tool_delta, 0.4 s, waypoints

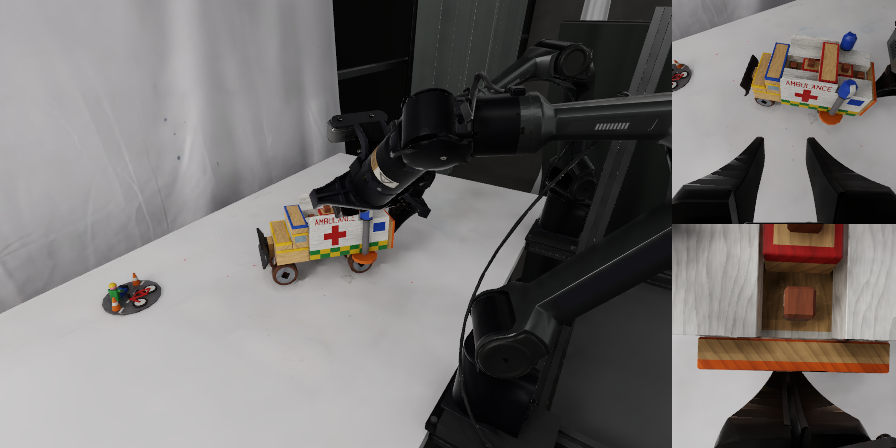R 119 410 767, -38 92 -12, -28 1 96, 0. L 22 256 542, -32 69 65, 90 1 44, 34. Camera 497, 0 47 88, 100 0 0

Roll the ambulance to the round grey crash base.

R544500511500501500500 L500500500500500500501
